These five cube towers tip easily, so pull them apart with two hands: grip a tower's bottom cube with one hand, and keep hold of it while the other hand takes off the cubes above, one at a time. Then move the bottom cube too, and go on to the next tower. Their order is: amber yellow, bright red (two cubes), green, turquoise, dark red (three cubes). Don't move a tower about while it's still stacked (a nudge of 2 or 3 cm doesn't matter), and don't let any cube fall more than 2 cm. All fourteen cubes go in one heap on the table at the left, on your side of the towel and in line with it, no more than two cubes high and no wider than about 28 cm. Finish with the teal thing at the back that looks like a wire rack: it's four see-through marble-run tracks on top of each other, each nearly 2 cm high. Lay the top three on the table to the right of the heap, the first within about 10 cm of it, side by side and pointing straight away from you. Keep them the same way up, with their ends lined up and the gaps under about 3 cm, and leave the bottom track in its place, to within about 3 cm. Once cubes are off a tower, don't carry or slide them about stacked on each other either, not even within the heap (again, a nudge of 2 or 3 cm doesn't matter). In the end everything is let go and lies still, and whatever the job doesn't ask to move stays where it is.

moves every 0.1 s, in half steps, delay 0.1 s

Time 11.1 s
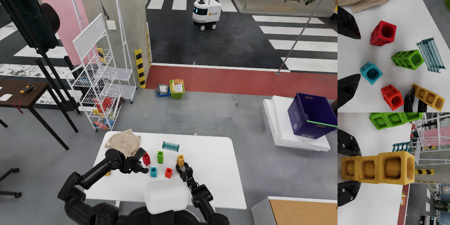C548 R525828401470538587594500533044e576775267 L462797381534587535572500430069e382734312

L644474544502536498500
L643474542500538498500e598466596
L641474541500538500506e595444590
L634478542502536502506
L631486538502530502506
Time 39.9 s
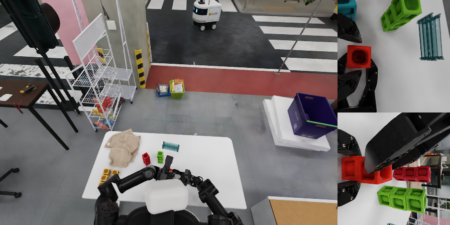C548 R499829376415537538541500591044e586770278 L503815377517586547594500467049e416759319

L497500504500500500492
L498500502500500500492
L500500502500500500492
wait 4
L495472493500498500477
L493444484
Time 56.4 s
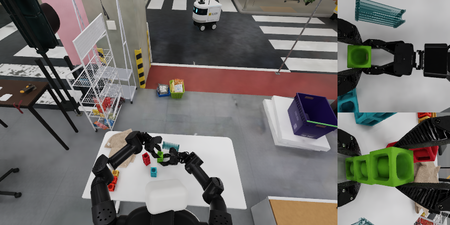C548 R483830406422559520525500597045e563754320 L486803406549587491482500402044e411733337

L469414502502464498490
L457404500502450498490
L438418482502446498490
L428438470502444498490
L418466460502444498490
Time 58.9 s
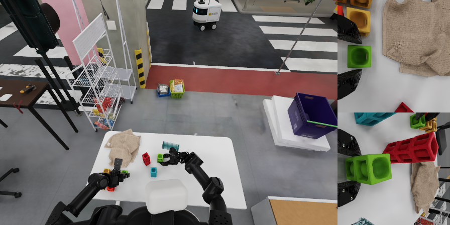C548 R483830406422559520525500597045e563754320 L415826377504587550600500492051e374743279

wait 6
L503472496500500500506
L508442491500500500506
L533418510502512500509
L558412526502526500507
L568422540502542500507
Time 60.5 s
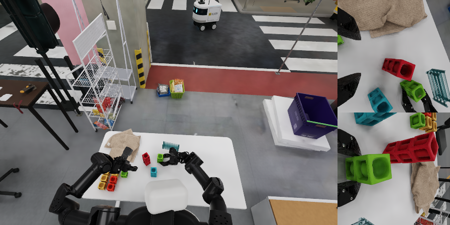C548 R483830406422559520525500597045e563754320 L438801386529587540581500441066e375736299

L576472541500556500505
L576482539500558502500
L578494538500558502506
L574502537498556502500
L572512536498556502500
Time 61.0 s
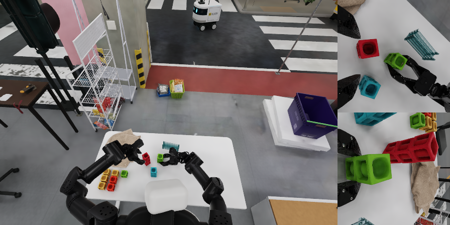C548 R483830406422559520525500597045e563754320 L457795396546586521541500409071e384730317

L572518540500556502500
L572526538500556502500
L574528541500554502500
L557534531498534502500
L543540521498516502500
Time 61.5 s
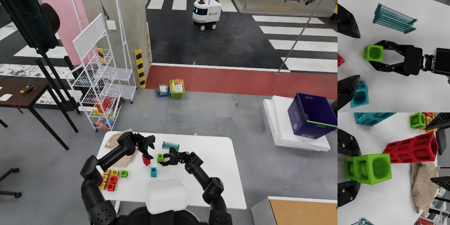C548 R483830406422559520525500597045e563754320 L477799405550586496492501400073e400729333

L519528508
L506510501
hold
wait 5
L515526499500498500493
L529554497500496500493
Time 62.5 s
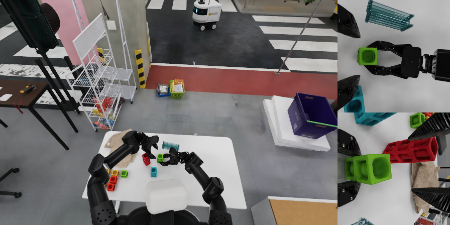C548 R483830406422559520525500597045e563754320 L481804407550587494488500401072e408730337

L534562492500498500486
L528554491500498500489
L515528497500500500470
L505512497498500500474
L500500500500500500480
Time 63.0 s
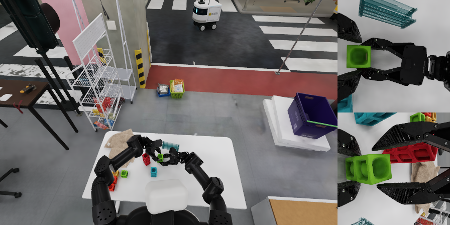C548 R483830406422559520525500597045e563754320 L487815406550587495489500401049e413735337

L502500500500500500491
L502500500500500500492
L500500500500500500492
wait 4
L496472499500494500490
L492444500500488500490
L484404507502472498490
L480380508502458498490
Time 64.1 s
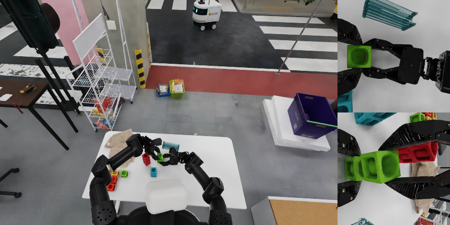C548 R483830406422559520525500597045e563754320 L485809406549587498498499400043e409733336

L464374495502450498490
L455380481504448499490
L431412458504448499490e450524456
L420438440503448496490e460556443
L410466426501444496490
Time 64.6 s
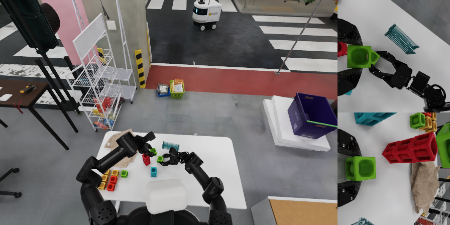C548 R483830406422559520525500597045e563754320 L471784400544587521543500410043e396730329

L409476425503444496490
L384488416502434500490e401478403
L357492397500422500490e372456361
L338502381500410502490e356426326
L321514370495402503490e353370301
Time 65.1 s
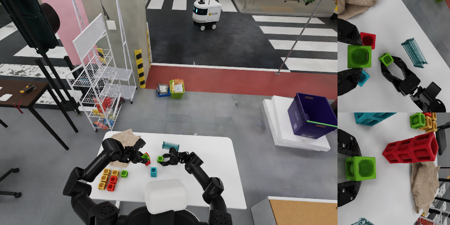C548 R483830406422559520525500597045e563754320 L458783388539585537569500428043e383730315

L325536371490406508490e380298320
L375538398489438512490e433306391
L400548407490450508490e478302435
L435538436493470507490
L436550439495476505490
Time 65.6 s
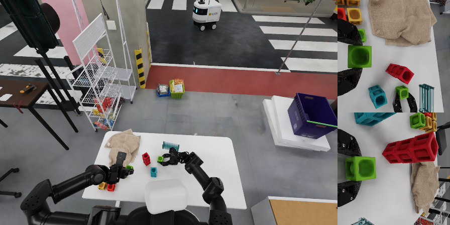C548 R483830406422559520525500597045e563754320 L431788368513586550597499476043e364698287

L422564438500466502490
L422604442493476503490
L441626468494492501490
L464628507
L481622523
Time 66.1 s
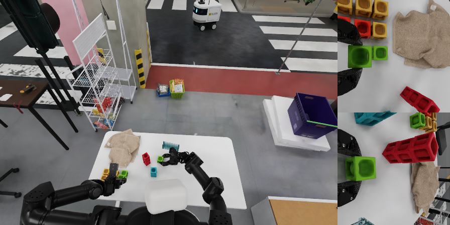C548 R483830406422559520525500597045e563754320 L415809360504586551600500491043e365694285

L497590528
L499560526
L499528516500500500514
L498508508500500500509
L498496508502500500507
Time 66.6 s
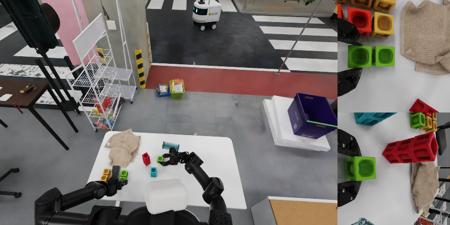C548 R483830406422559520525500597045e563754320 L414826364504587549600500492047e365714286

L499498506
L499498506
L499498504
L497498504
hold
hold
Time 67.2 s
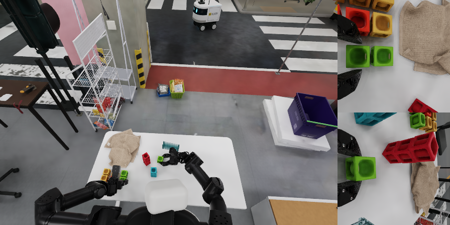C548 R483830406422559520525500597045e563754320 L414826364504587550600500492051e365713286

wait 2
R500500500500500500533 L503474494500500500505
R500500500500500500533 L508448489500500500505
R500500500500500500527 L546428507502500498509
R500500500500500500513 L578422527504500499507
R525480495 L611426548509502498508
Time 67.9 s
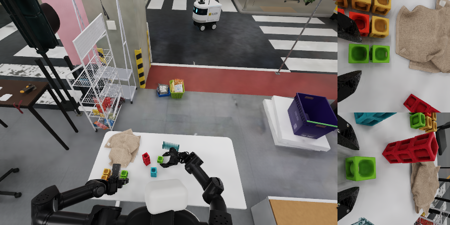C548 R483830406422559520525500597074e565754319 L418816364502587550600501494058e365711287

R549460489 L623434560511500496506
R590456489 L634448565511500494507
R609462482 L634458567511500494505
R604482488 L634480565509500494507
R577494492 L637500561509500494505
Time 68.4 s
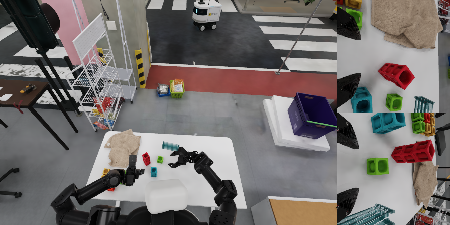C548 R502822403422559520525500597076e580753315 L446803379501582557600502495067e377739297

R532498494 L633522558509500496506e617598559
R511500498 L632534554509500498505e620582552
L620542552507500497505
L613546550504500499500
L574544541
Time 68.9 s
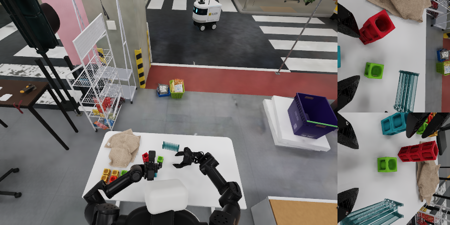C548 R509822403422559520525500597076e585752312 L476809394502577564600500497075e402759310

L547542529
L515524517
L507508503
L504500501
L504500499
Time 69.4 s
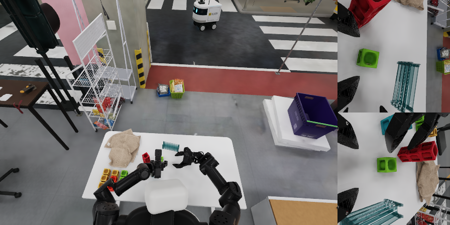C548 R509822402422559520525500597076e585752312 L484816400502577564600500497076e412761314

L504500499
L504500499
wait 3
L503520517502520498500
L504540533500540498500
L485550544499524504482
L489548547501504504482
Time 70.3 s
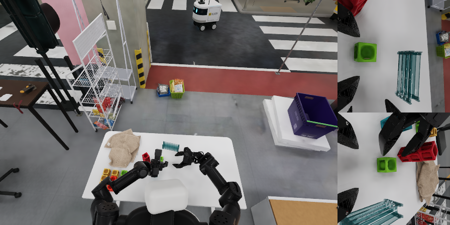C548 R509822402422559520525500597076e585752312 L486821404514577563598499480075e410759316

L504532523500500502462
L501512504500498502470
L500498502500498500479
L500500500500500498491
L500500500500500500492
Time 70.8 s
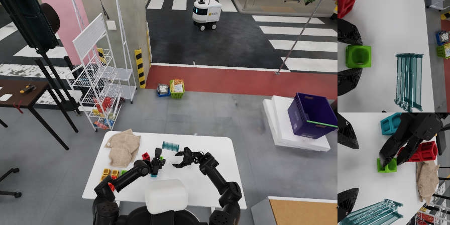C548 R509822402422559520525500597076e585752312 L485826408513577563598500480044e412758318

L498500500500500500492
hold
hold
hold
hold
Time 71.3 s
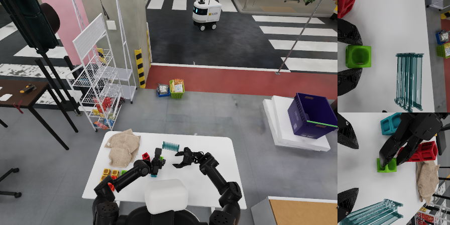C548 R509822402422559520525500597076e585752312 L485826408513577563598500479044e412758318

hold
L499472496500500500477
L498446491
L496406489502498500490
L495380485502496500490
R488498479502510502500 L479374470504496499490
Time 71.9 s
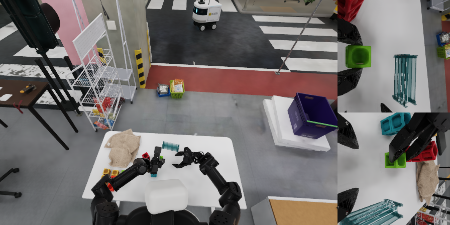C548 R509822402422559520525500597076e586753311 L484814405512578562598500481043e408756318

R473494458504522503500 L460384456504496499490e453488479
R462496434505534505500 L429428433502496500490e428490451
R457490429507546507500 L413460422502496498490
R454492420506548509500 L397490413500494500490
R452492420506548509500 L395500410
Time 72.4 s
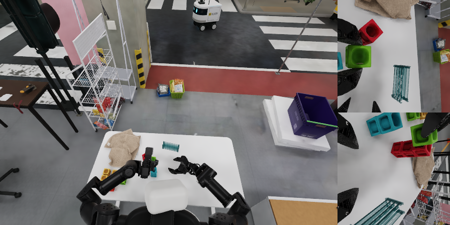C548 R502820393431555547554496584076e594759294 L470794389510577563599499485043e392750308

R452496421506550509500 L395506409500496502490
R448496423506550509500 L393506410502494502490
R443498426506550509500 L395508409
R442502430506550509500e402554404 L394510404497496504490
R433506434506550509500e381548412 L393510402497496506490
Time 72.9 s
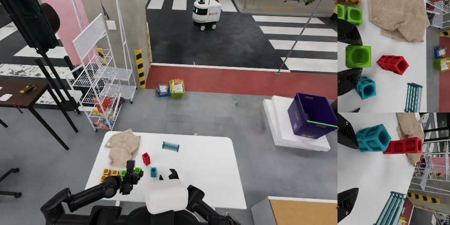C548 R492818377458545579587494549076e583771272 L444794368509575565599497490043e369724288

R431512438504550509500 L393514398497500507490
R426522449504548509500 L388532395493500507490e531342528
R425528457504548509500 L383546400491496506490
R443534481501532504500 L406576439493496505490
R459536502500514502500e446500538 L426602471495496505490
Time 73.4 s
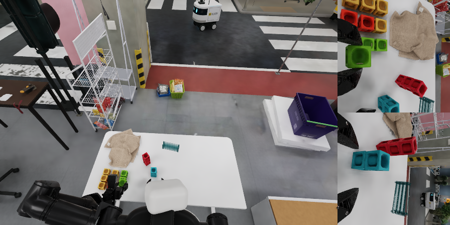C548 R476820366494538592600500507076e552778258 L420799348507576565600499491043e368683291

R489520514502506498500e493502548 L462610509
R494502509 L483612527
R498498502 L495582536
L496556530
Re514502523 L499526516502500500514
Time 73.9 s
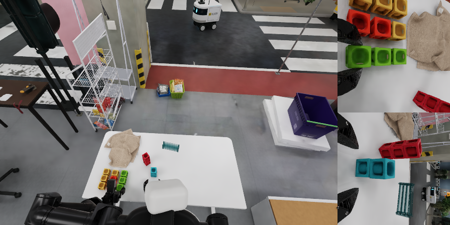C548 R473824367498537593600500502076e547779263 L413823350505577564600500492043e364704286

Re514502523 L498506508502500500509
R499496504 L499500504502500500507
L497500504
hold
hold
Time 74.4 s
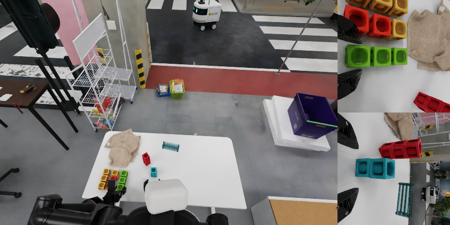C548 R473824367498537593600500503076e548779265 L413825352505576564600500492051e364708285

hold
hold
hold
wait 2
R498514530500504500495 L505474493500500500506
R498526561500510500495 L509450485500500500506
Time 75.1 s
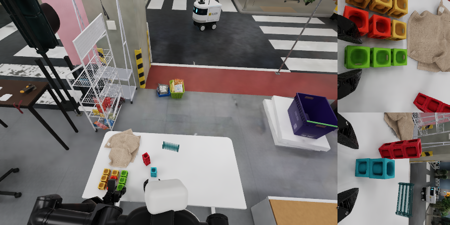C548 R473824368498537593600500502076e548778268 L413824352505576565600500492052e364707285

R499526567500510500492 L539442499498514500510
R496516560500506498494 L562448514496528501507
R494506533503500496494 L569452534497544504507
R492492519505496495500 L564462537497554506500
R496500499500498498488 L555470541499556506505
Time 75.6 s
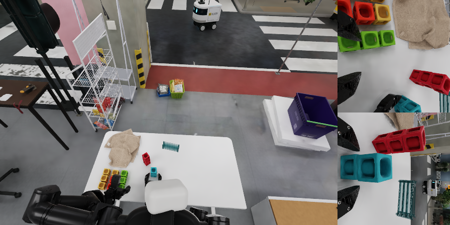C548 R473829380504538593600500496068e545775286 L425814353518579559595501469062e365696290

R498500500500500500490 L552472545499556506500
R498498498500500500485 L550472544499556506500
R499498496500500500489 L554470545499554504500
R499498496500500500487 L555474543499554504500
R501500494500500500490e506498511 L551474542499550504500
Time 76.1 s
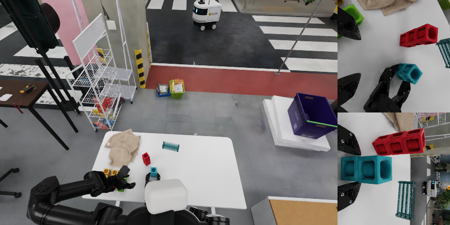C548 R472828380504537593600500496052e545775287 L439809360541583539566502425066e367694294

R501500496500500500494e506498511 L534478535502530502500e512498541
R500498500500498500490 L541482528499538504506e537446584
R500500500500500500492 L552484528495552505506
R500500500500500500493 L552484535497558507507
R500500500500500500493 L552486535497558507505
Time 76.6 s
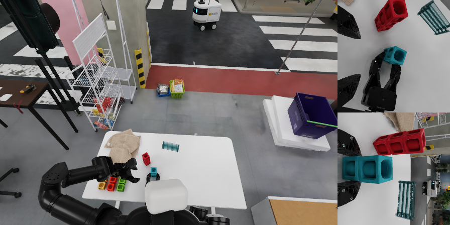C548 R472829379504538593600500496044e546775288 L450803368550584518532501405071e374691309

R500500500500500500493 L564486539497548506505
L574486547499538506500
L567504533500520502500
L551520522500506500500
L524522505
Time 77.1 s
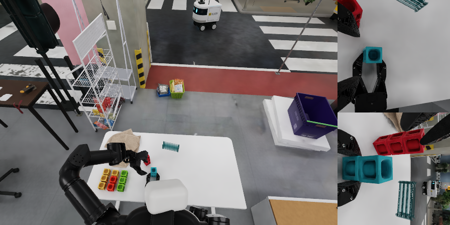C548 R472829379504538593600500496044e545775288 L465802377550586501500500400076e390685328

L510506500
hold
hold
L520526502500498500489
L538554503500496500489
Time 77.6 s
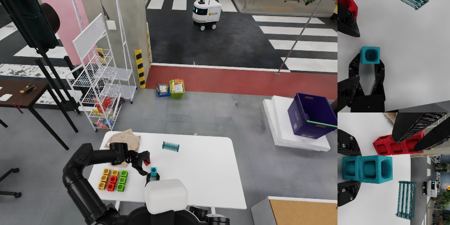C548 R472829379504538593600500496044e545775288 L468804377550587501501500400076e393687331

L541560498498498500483
L535552499498498500488
L520528502500498500470
L509510498500500500474
L504500501500500500480
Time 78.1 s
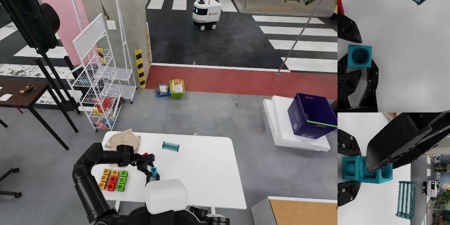C548 R472829379504538593600500496044e545775288 L475815378550587501503500400049e399693337

L502500500500500500491
L502500500500500500492
L502500500500500500492
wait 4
L498472500500492500490
L494444499500484500490
L467428500500466498490
L439432500500450498490
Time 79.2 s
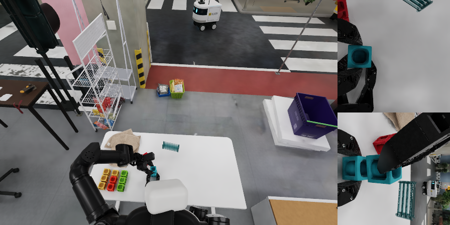C548 R472829379504538593600500496044e545775288 L473808378549587506513500401044e396690333

L412458493500446500490
L406476492500446500490
L400490491498444498490
L402492491500444498490e426538408
L400494491500444498490
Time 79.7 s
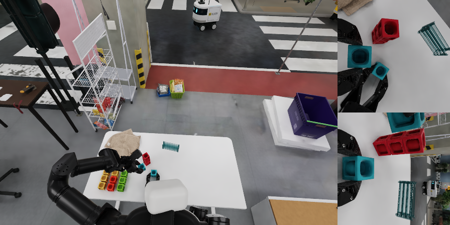C548 R472829379504538593600500496044e545775288 L450800378540587530559501419044e378689314

L406494492500444498490
L403494494500444498490
L405494494501444496490
L407494496501444496490
L409494497501444496490
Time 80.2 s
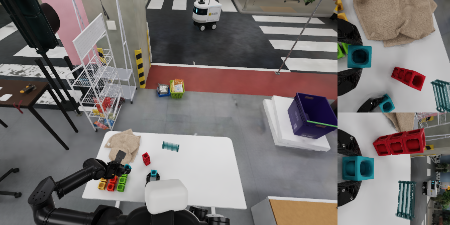C548 R472829379504538593600500496044e545775288 L423800376519587545591501458044e365705291

L400500503503448496490
L389508503503454496490
L407544506501474496490
L431572511500490498490
L462576505
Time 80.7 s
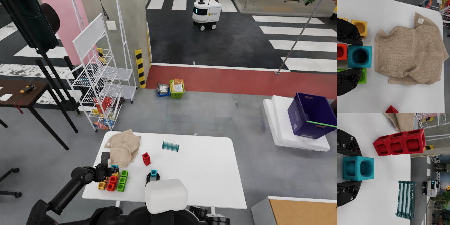C548 R472829379504538593600500496044e545775288 L399804378504586551600500492044e365723276

L488566500
L500534500498502500514
L501514496498502500509
L500502500500500500507
hold
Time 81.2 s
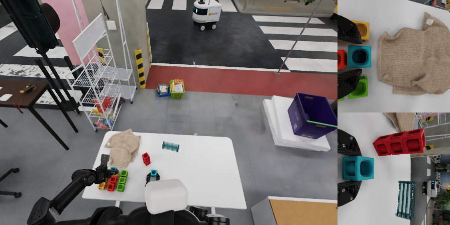C548 R472829379504538593600500496044e545775288 L395814378504587550600500492051e365722278

hold
hold
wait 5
R500500500500500500533 L503472496
R500500500500500500533 L505446495
R500500500500500500528 L544436496502500498508
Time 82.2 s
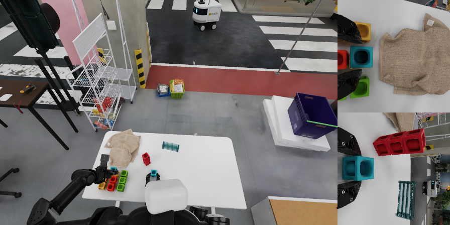C548 R472829379504538593600500496056e546775288 L395812377504587549600500492052e365721278

R500500500500500500513 L576446494502500500508
R499486473500500500505 L616474488502502498510
R498470447 L626494492502504498507
R492478456 L585512480496502501500
R490474435 L568516476495500507505e531366624
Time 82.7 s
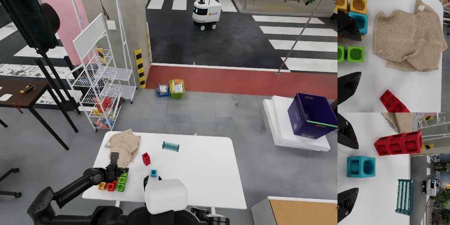C548 R473825374504537593600500496076e548776286 L417803377505585552600498495062e365712287

R497480451 L555516480e531420594
R488474424 L595520473496506501500
R498478426e511512441 L618518482498500500506
R489490420e504514427 L649518478498502500505
R500504455 L650520474496502499507
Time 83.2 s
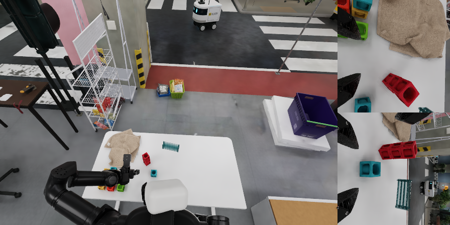C548 R471819358503536593600500497076e552778279 L438806375500586551600501498068e377695315

R501504486 L652520474496502497505
L640522482498502498506
Re495502475 L629526488498502498505
Re494502470 L586532498
R501502496 L550536506
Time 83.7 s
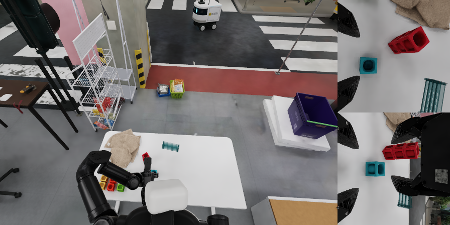C548 R471820354503537593600500496076e551778272 L469811372500586550600500499076e401703339

L517524505
L508508502
L504500499
hold
hold
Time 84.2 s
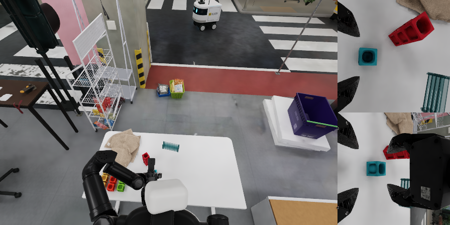C548 R471820354504538593600500496076e551779271 L473815373501587550600500499077e406707341

hold
hold
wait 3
L499528514500502500488
L500554531500504500488
L492560533500502502483
